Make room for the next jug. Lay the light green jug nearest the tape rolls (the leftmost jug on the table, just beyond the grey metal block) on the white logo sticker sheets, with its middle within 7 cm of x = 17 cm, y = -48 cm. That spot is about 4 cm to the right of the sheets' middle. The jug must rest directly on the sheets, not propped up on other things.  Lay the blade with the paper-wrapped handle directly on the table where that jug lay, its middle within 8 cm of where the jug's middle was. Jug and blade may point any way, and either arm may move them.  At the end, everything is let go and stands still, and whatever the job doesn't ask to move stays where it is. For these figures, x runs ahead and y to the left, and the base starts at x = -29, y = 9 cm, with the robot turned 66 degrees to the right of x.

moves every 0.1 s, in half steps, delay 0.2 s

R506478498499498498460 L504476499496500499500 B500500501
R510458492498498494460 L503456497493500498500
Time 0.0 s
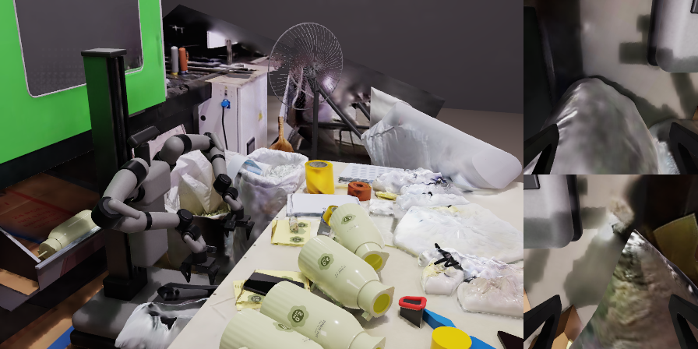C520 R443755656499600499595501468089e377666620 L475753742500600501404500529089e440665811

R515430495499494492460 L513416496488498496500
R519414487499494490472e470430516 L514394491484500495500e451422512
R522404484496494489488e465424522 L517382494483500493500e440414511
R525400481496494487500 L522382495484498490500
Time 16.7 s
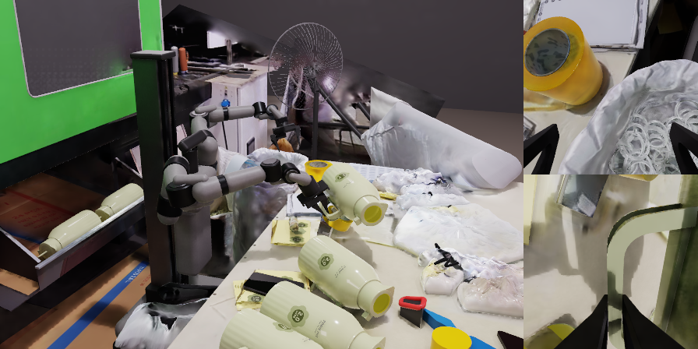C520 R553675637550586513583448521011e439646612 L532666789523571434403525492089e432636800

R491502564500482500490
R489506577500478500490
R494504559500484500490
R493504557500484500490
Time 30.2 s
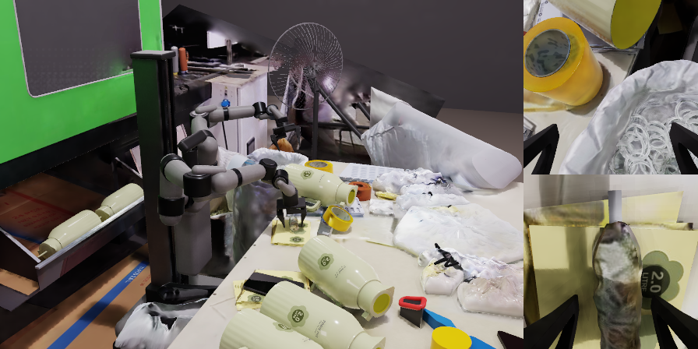C520 R529704672511599511599490494060e450643620 L532666789523571434403525493089e432636800

R502496499
R502496499
R502496499
R502496499
R502496499
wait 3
R499498498500500500460
R499500498500500500460
R500500500500500500474
R500500500500500500493
R500500500500500500493
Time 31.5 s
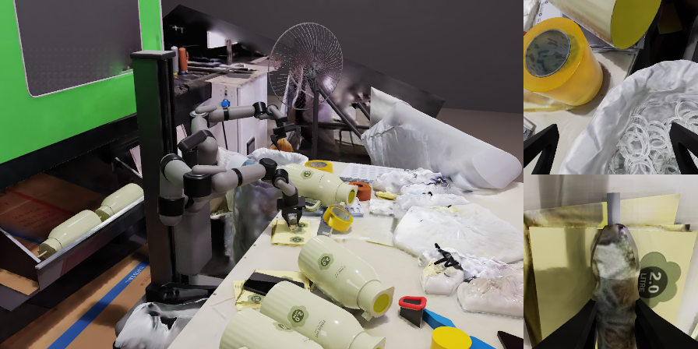C520 R529704672511599511599489494027e450642621 L532666789523571434403525493089e432636800

R500500500500500500493
R500488500
R500474500
R498454501
R500440500
R498446501
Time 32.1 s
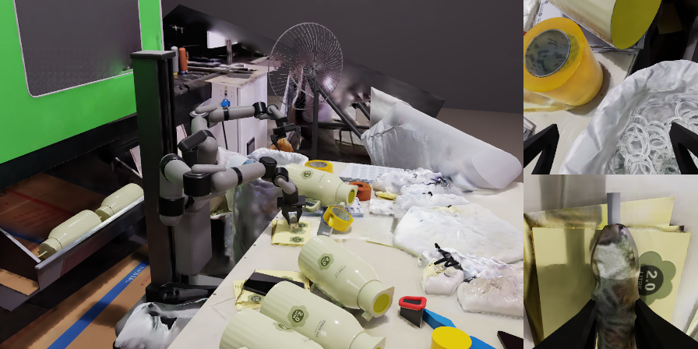C520 R529700672512599511599489495027e449641621 L532666789523571434403525493089e432636800

R499460503
R494484502
R496494501
R497500503
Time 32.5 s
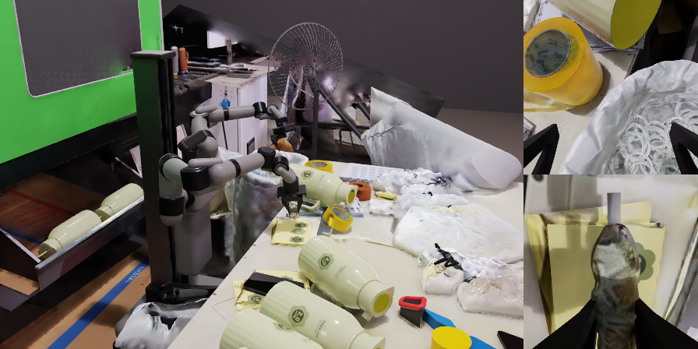C520 R530692672512599511599488494027e448638622 L532666789523571434403525493089e432636800

R496500501
R496500501
R496500501
R496500501
R496500501
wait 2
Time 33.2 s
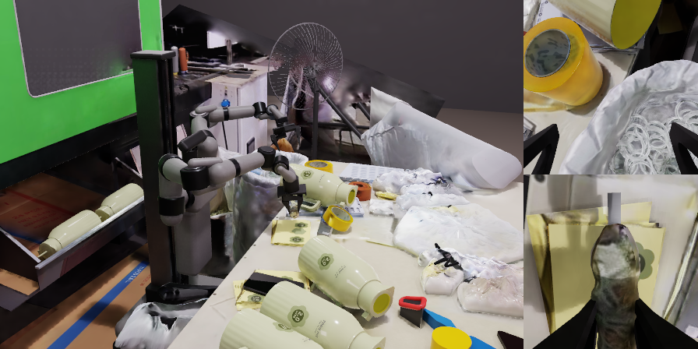C520 R529692673512599511599489495027e448638622 L532666789523571434403525493089e432636800

R508500487
R519500473499502498490
R535498453499506496490
R542498442498506494490
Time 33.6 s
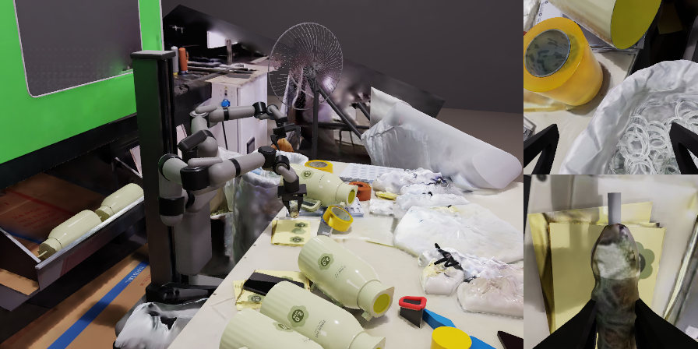C520 R532691669512599511599488494027e448638622 L532666789523571434403525493089e432636800

R542500442500506494504
R541500445501506496500
R544500441499506496490
R548500440498506494490
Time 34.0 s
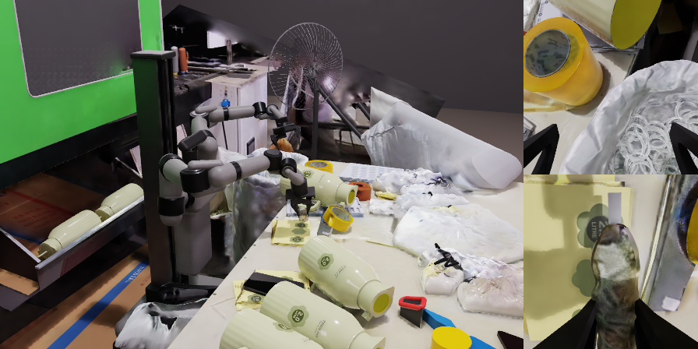C520 R539690659516598511598485491027e448640621 L532666789523571434403525493089e432636800

R530502463499504496504
R531502467499504498500
R539500460499502496490
R548498442500504494490
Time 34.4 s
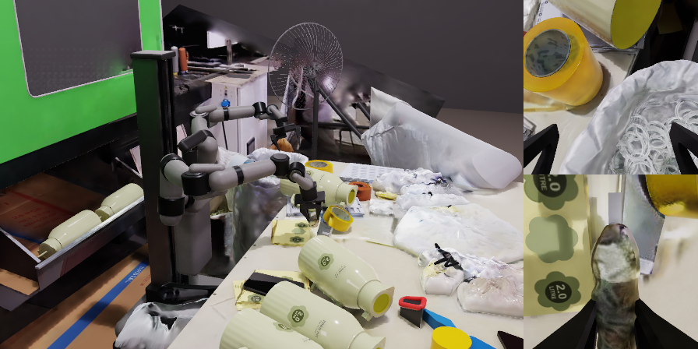C520 R546690649519598509597482486027e450642620 L532666789523571434403525493089e432636800

R530504463501504497504
R530504463499504498500
R538502462499502496490
R548500446498504494490
